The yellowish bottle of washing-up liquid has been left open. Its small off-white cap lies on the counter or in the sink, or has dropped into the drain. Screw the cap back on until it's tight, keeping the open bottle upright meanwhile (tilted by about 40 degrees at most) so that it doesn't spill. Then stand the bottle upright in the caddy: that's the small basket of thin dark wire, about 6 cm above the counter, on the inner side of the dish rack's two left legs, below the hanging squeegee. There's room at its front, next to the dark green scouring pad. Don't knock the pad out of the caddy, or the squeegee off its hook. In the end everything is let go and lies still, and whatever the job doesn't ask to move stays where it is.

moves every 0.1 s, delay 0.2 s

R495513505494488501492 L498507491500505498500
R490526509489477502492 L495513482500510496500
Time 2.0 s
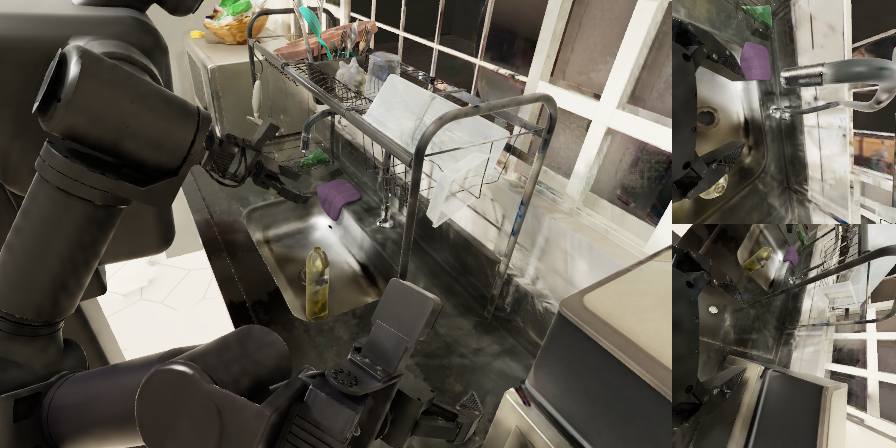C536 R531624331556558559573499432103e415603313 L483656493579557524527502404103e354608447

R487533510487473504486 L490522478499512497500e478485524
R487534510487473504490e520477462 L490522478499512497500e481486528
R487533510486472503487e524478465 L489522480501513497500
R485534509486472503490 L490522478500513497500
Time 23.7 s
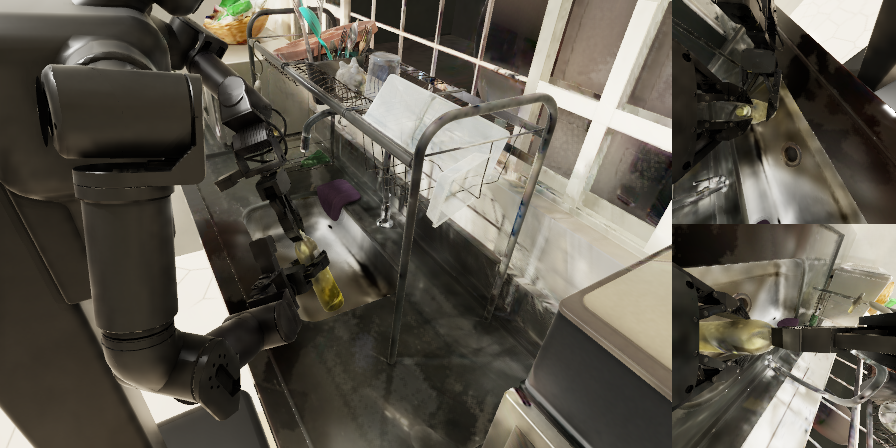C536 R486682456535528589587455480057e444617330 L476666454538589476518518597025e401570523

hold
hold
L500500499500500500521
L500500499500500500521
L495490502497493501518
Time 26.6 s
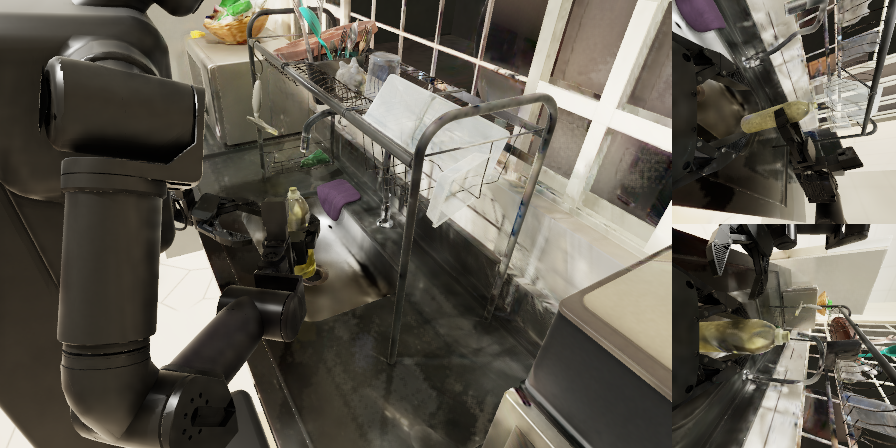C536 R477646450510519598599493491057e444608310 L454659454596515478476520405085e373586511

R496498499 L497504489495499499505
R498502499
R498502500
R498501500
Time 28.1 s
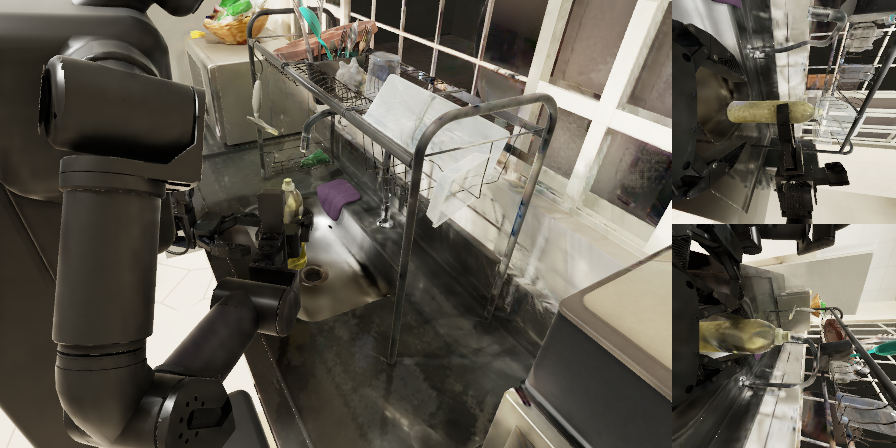C536 R474642451508517598600498492057e444607309 L461660446599503483483498401103e379601500

L535499493500500499482
L525499496500501500481
L517498496500501499489
L508500498501500499460e499502497
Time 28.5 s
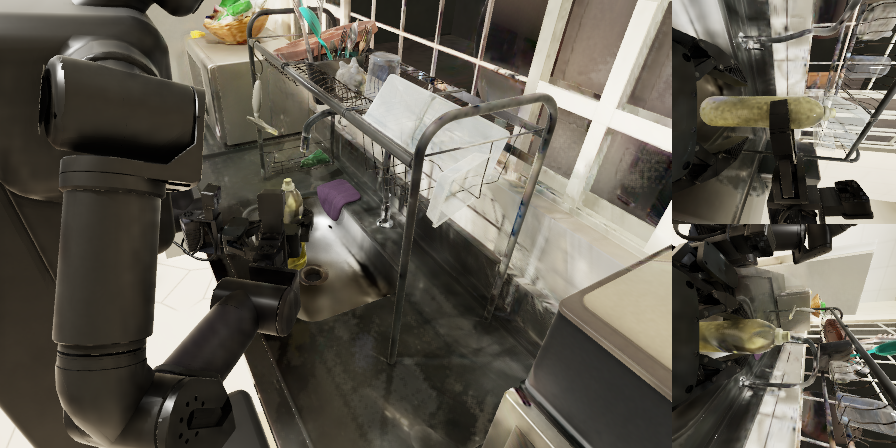C536 R474642451508517598600498492057e444607309 L477660444599501484484497401088e386605497

L503501499501500500460e497501498
L499502500500500501460
L499501499500500501460
L499500500500500500460
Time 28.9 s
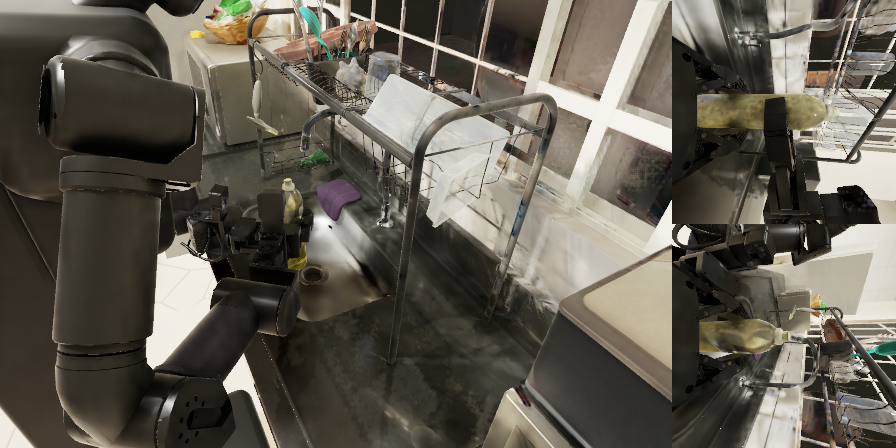C536 R474642451508517598600498492057e444607309 L480660443599500483483497401058e387605497

L499500500500501500460
hold
hold
hold
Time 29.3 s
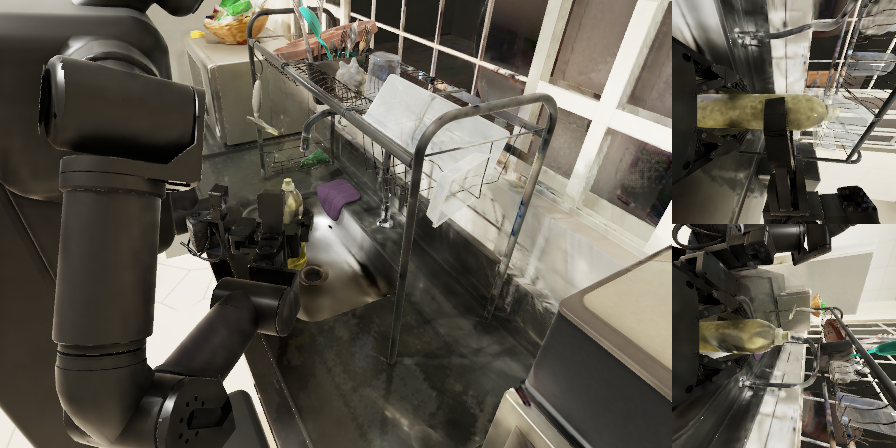C536 R474642451508517598600498492057e444607309 L480660443599500483483497401058e387605497

hold
R500500500500500500533 L500500500
R500500500500500500533
R499498482500500500534 L498497514499496500490
R498496463499500500518 L497492528497492500490
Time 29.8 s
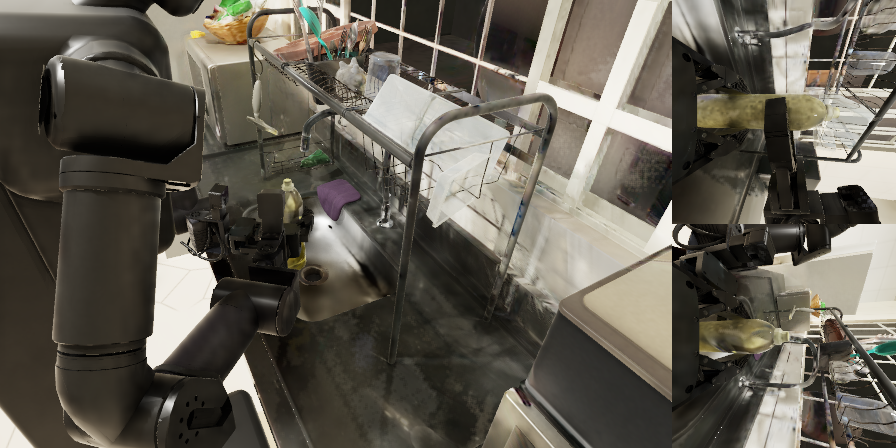C536 R474642451508517598600498492067e444606308 L480660443598501482482497402058e387605497

R496498454498500500511 L493491536497489500490
R495497454499500501506 L490491538497489500490
R495498454499500501508 L483491546498488499490
R495499454498500501506e497466471 L478491556499485500490
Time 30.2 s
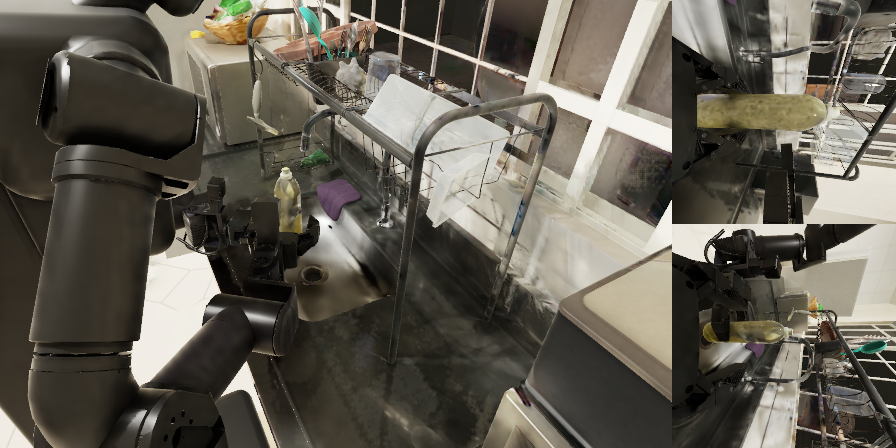C536 R473638438508516598600498492095e444599298 L478658454600501494494494400058e384603499

R496502472e495480484 L474493560500485500490e474486507
R498504490 L472492560500485500490e475487505
R499502498 L472494561500484501490
R500502498 L475493560500484500490
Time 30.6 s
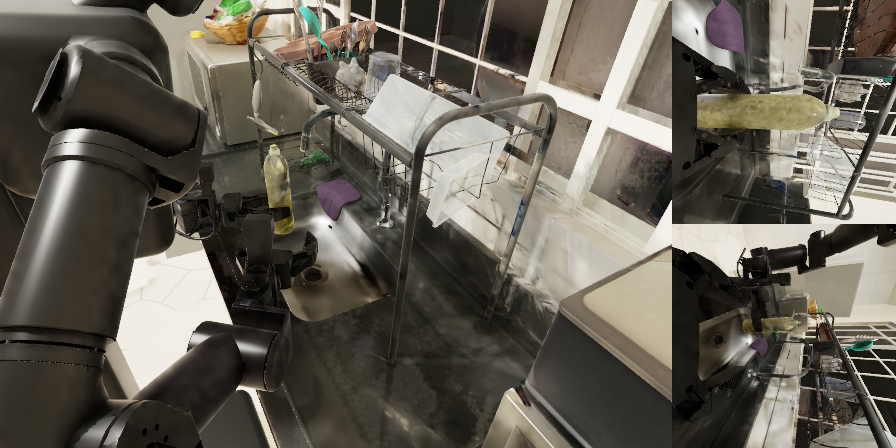C536 R472637424508517598600498492101e444589289 L469654477599500514514493401058e377598503

R500503498 L480492561500484500490
R500502499 L482494561500484500490
L484493562501484500490e490491503
R500502499 L486493561501484500490e490492502
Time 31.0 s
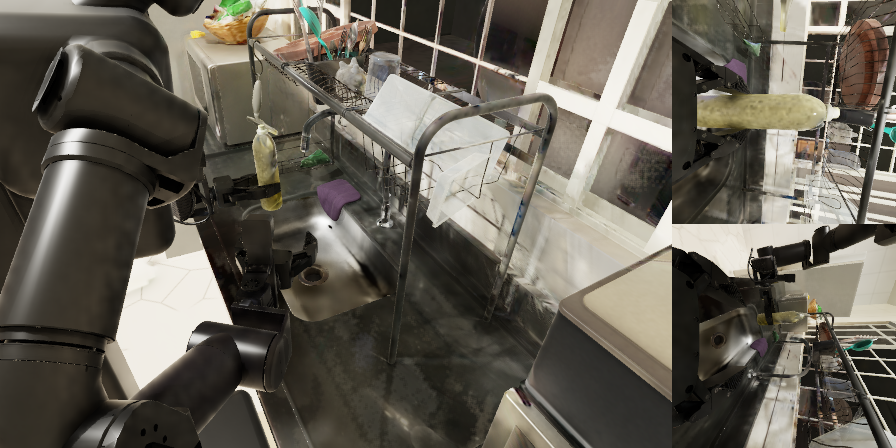C536 R471637424508517598600498492102e444588289 L460651502593501537537492407058e371593505

L484493561500484500490
L485493560500484500490
L493495536501491499490
L500496511
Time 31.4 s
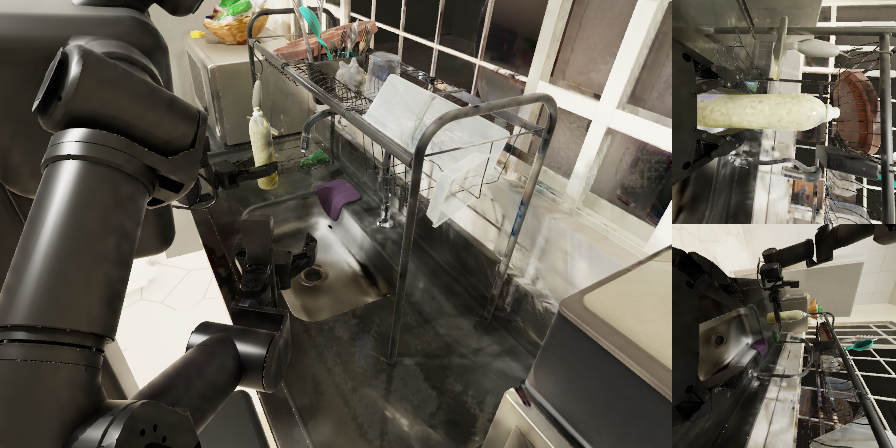C536 R471637424508517598600499492102e444588289 L453649527582501558558493419058e368590507

L501499501
L501498500
L501498500
hold
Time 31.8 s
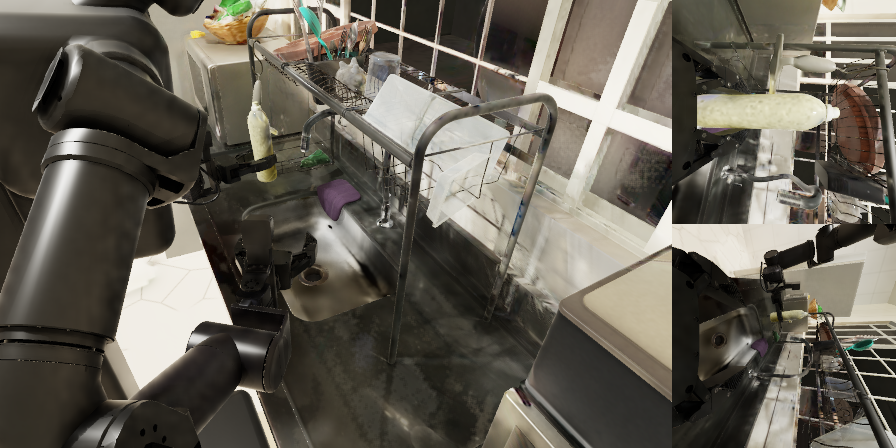C536 R471637424508517598600499492102e444588289 L452648533579500561561493421058e369590507

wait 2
L517499511501493499490
L533499521503487498490
L544495524503485495490
L543495526503484495490
L537495527503485496490e526525483
L531495527503486496490e524523481
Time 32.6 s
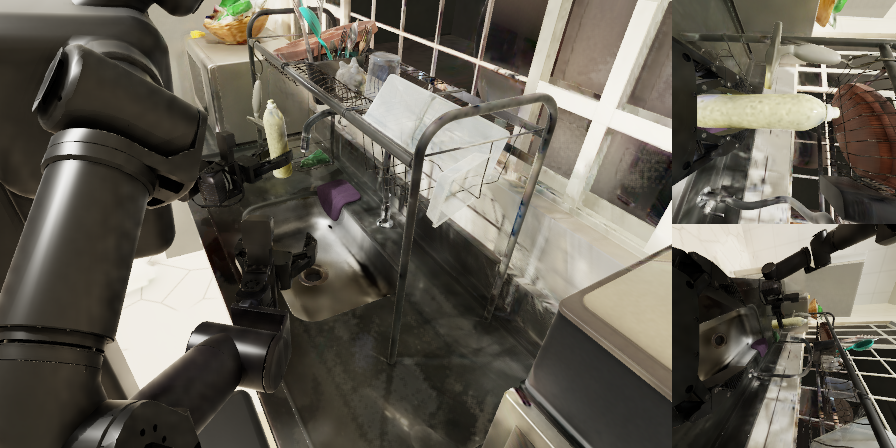C536 R471637424508517598600499492102e444588289 L464648542566496575574494433058e376596505

L514499530502487497490
L506500530501488498490
L495499532501489499490
L489498532500491500490
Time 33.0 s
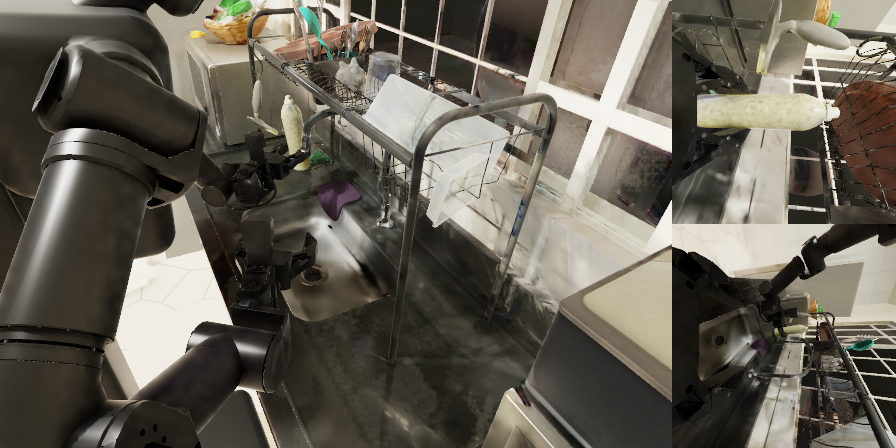C536 R471637424508517598600499492102e444588289 L474648553551490586586493449058e385604499

L485499531500493500490
L485498529501494500490e499502497
L485499525501495500490e498502497
L484502521500496500490
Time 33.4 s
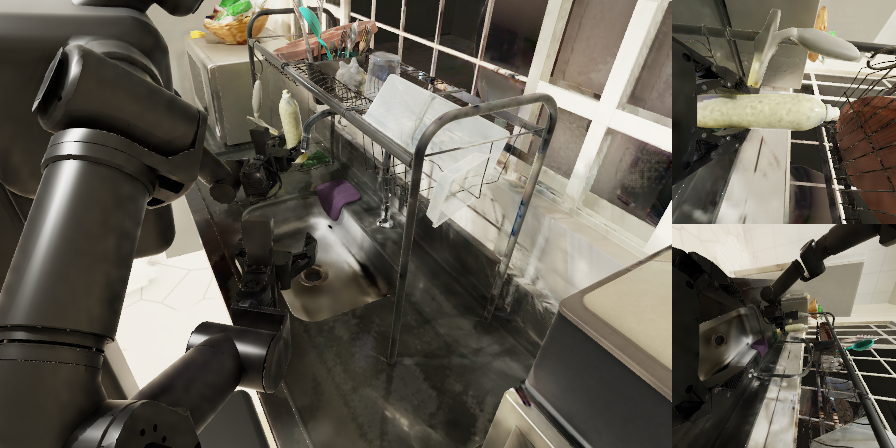C536 R471637424508517598600499492102e444588289 L470647566540490591591493459058e388605498

L485501519500497500490
L486500519500497500490
L488504515499498501490
L489508511498498501490
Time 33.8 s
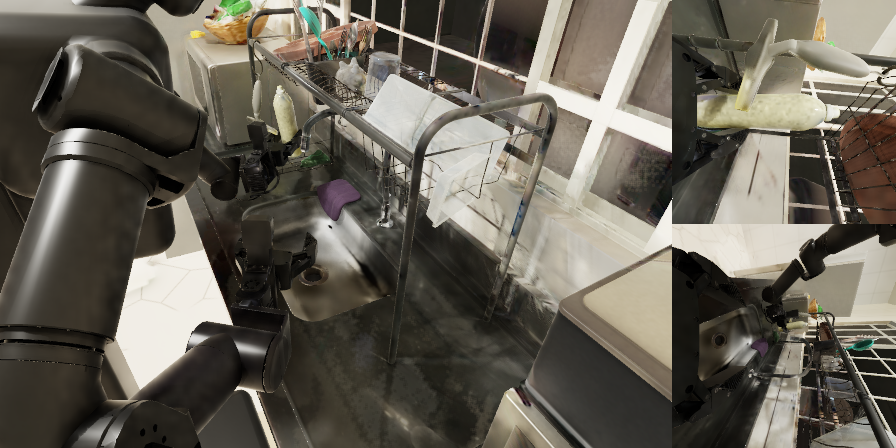C536 R471637424508517598600499492102e444588289 L464647574535490593593492464058e388605497

L492513505497499501490
L494516501497500502490
L495518499496500502490
L495519500496500502490
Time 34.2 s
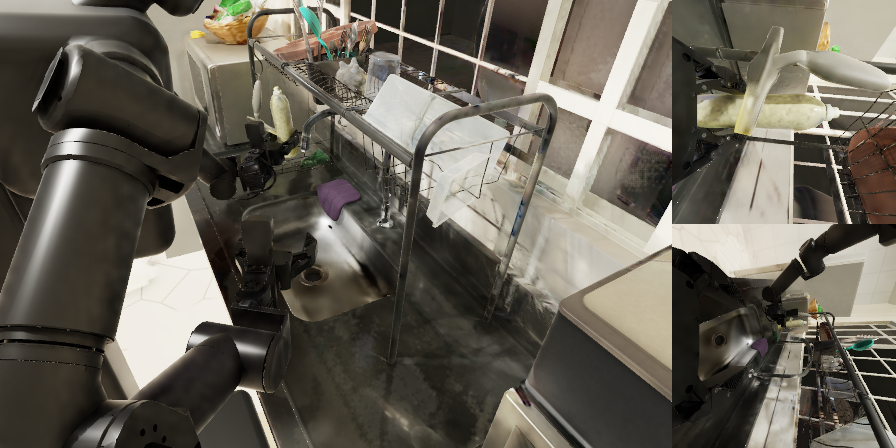C536 R471637424508517598600499492102e444588289 L461651578534493594594493466058e388605497

L496518499496500502490
L495517499497499501490
L497512500e502507490
L498508500
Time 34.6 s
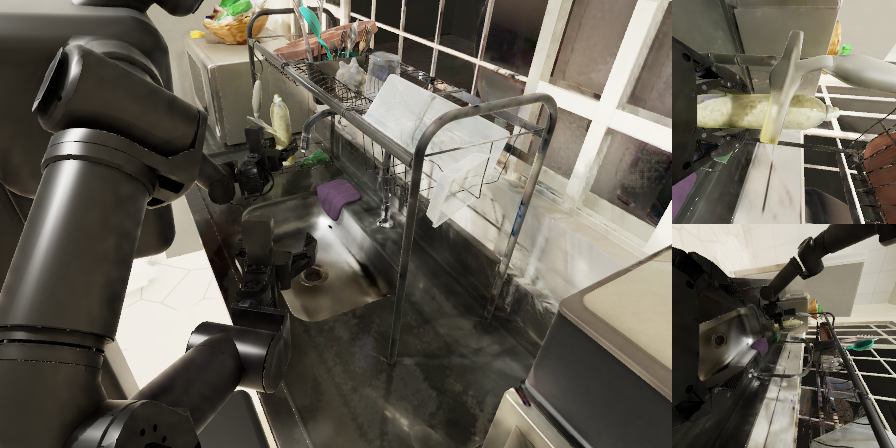C536 R471637424508517598600499492102e444588289 L459658578534499594594493466058e388607495

L498507500
L498507500
L499505500
L499504500
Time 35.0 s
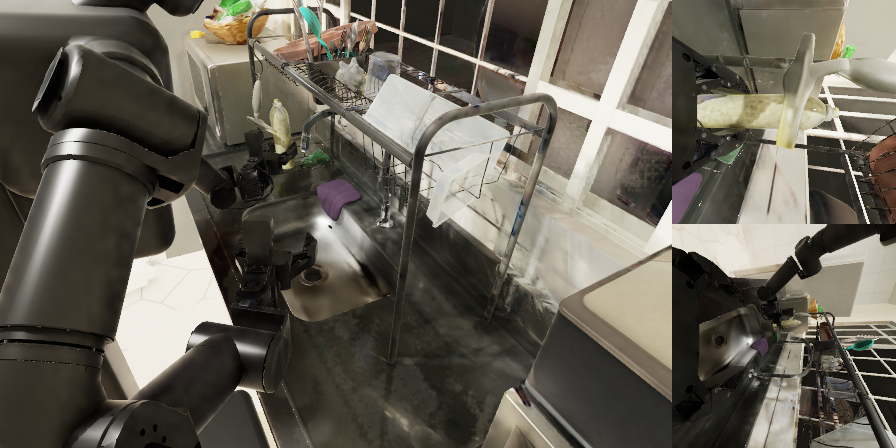C536 R471637424508517598600499492102e444588289 L459661578534499594594493466058e390609491

L499504499
L499504499
L499504499
L499504499
L499504499
L499504499
L499504499499500501527
L499504499499500501527
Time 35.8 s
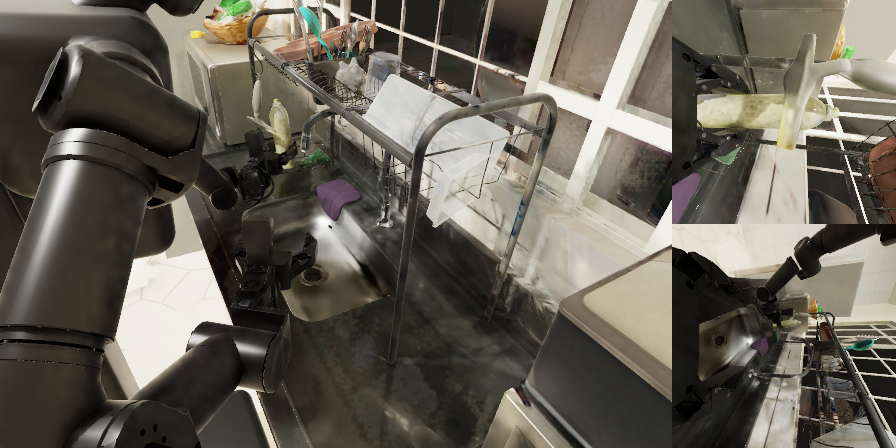C536 R471637424508517598600499492102e444588289 L459661578533499594594492467058e391610491

L499503499499500501524
L499499500500500500510
hold
hold
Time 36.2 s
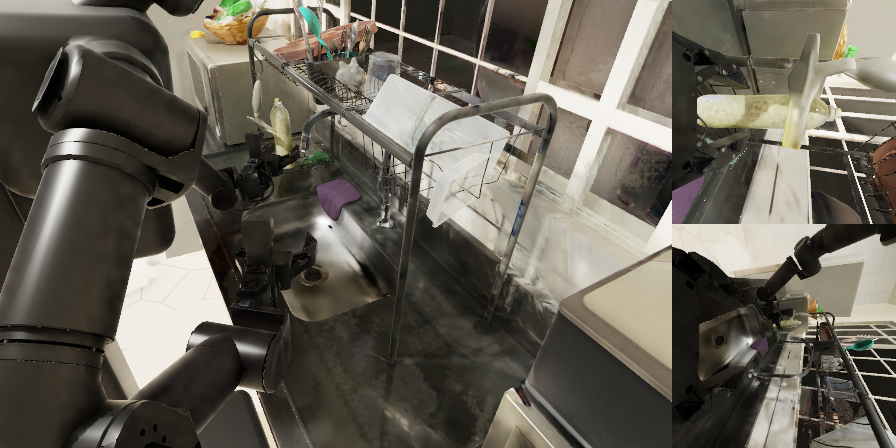C536 R471637424508517598600499492102e444588289 L459662578533500594594493467083e391610491

hold
hold
L498498493
L496497486
L492497476
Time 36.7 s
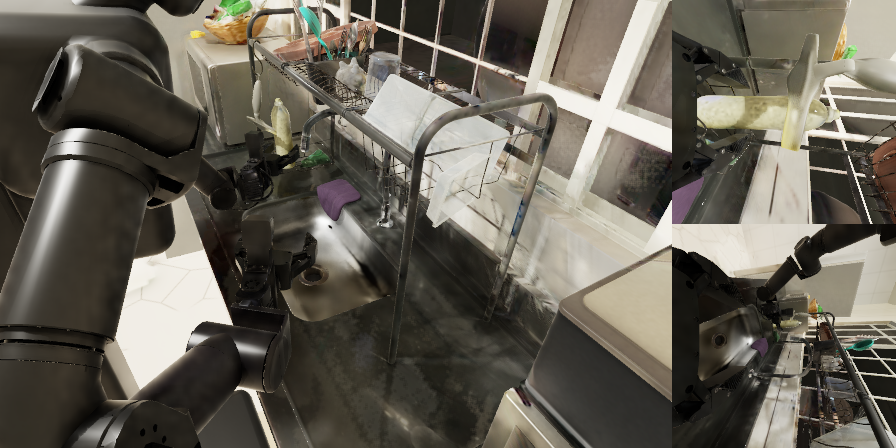C536 R471637424508517598600499492102e444588289 L458662577533500594594493467084e390609491

L489497469
L487500462
L485501458
L486502460
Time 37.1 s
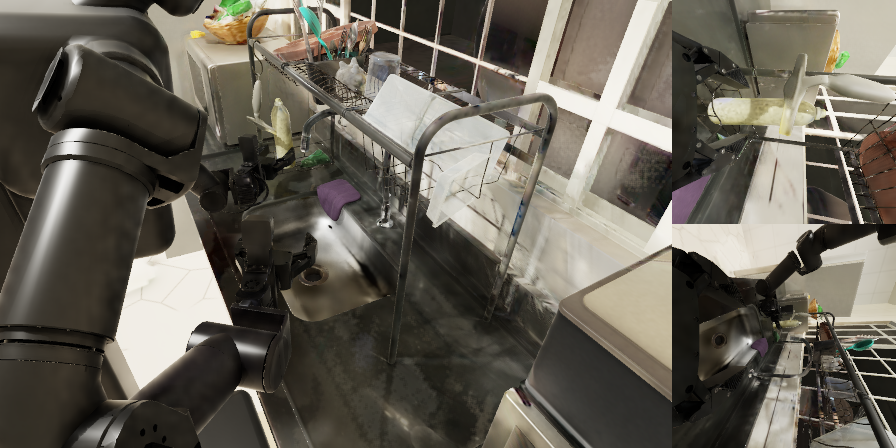C536 R471637424508517598600499492102e444588289 L455660567533500595594493467084e383608492

L487503465
L490502474e483503486
L493502481e484504485
L492503491
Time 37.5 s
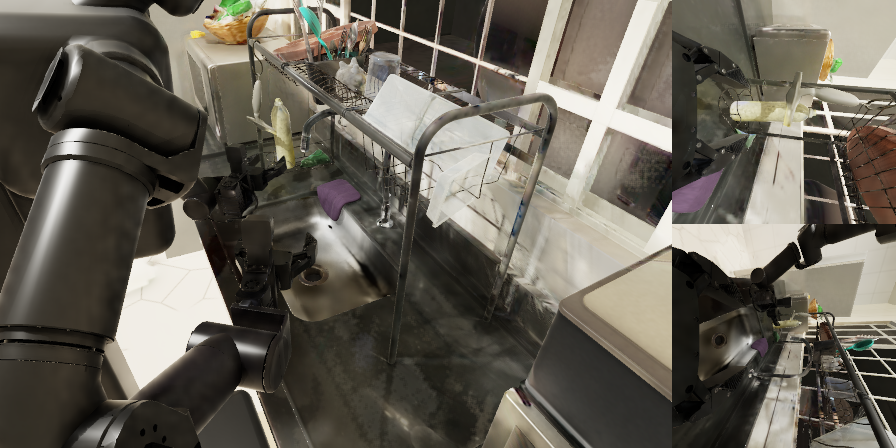C536 R471637424508517598600499492102e444588289 L450660552534499594594493466084e377607491

L497503497
hold
hold
hold
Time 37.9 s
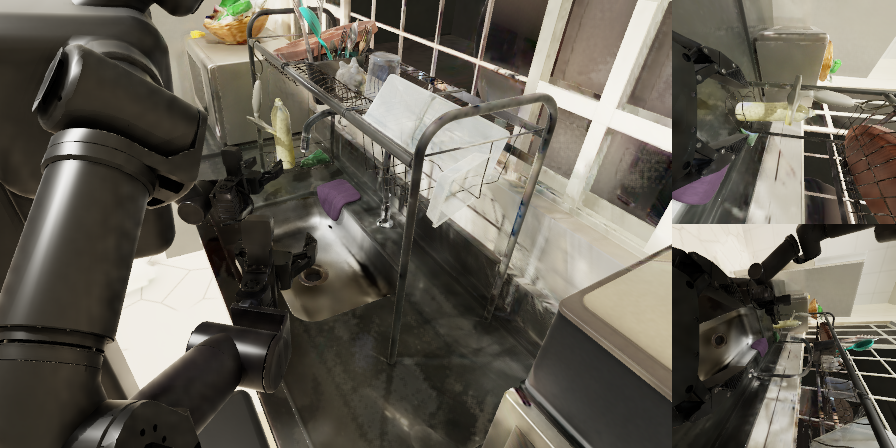C536 R471637424508517598600499492102e444588289 L448660548533500594594493467084e373608488

hold
hold
hold
hold
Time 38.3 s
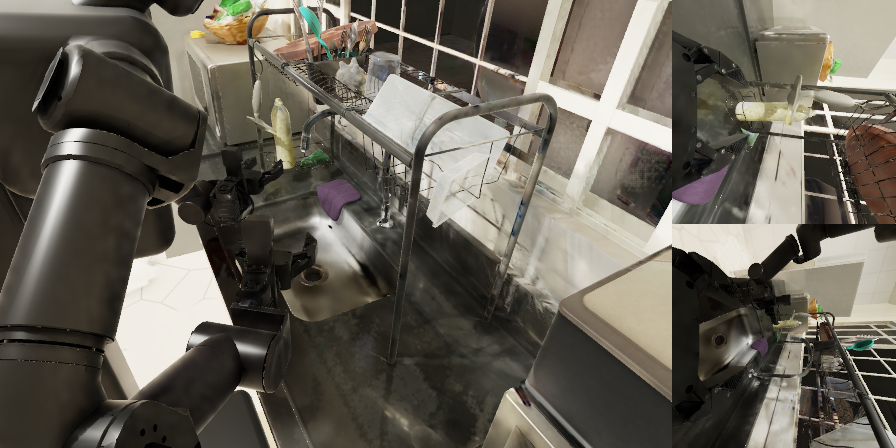C536 R471637424508517598600499492102e444588289 L448661548533500594594493467084e374608488

hold
hold
hold
hold
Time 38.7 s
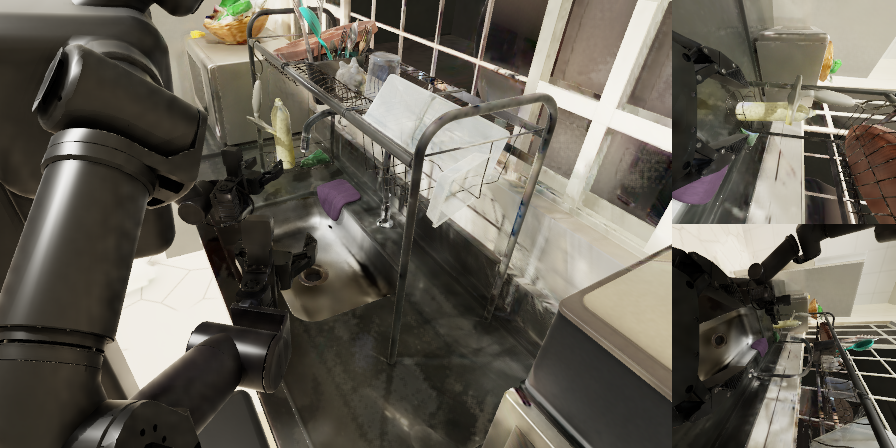C536 R471637424508517598600499492102e444588289 L448661548533500594594493467084e374608488

hold
hold
hold
hold
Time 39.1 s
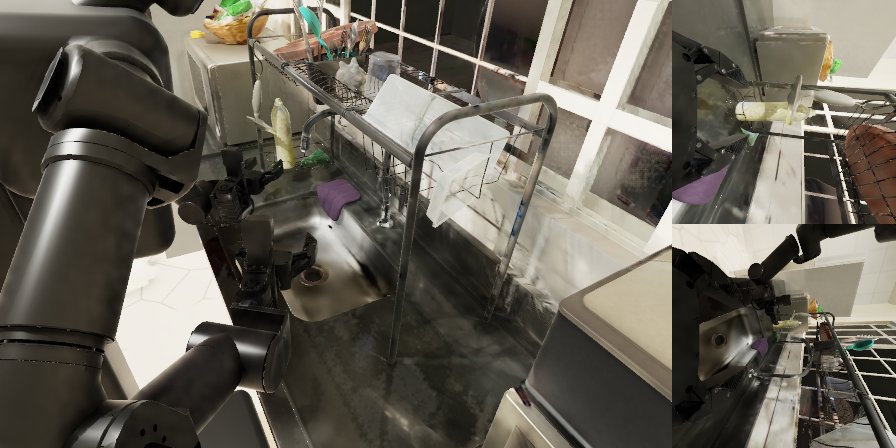C536 R471637424508517598600499492102e444588289 L448661548533500594594493467084e374608488

done
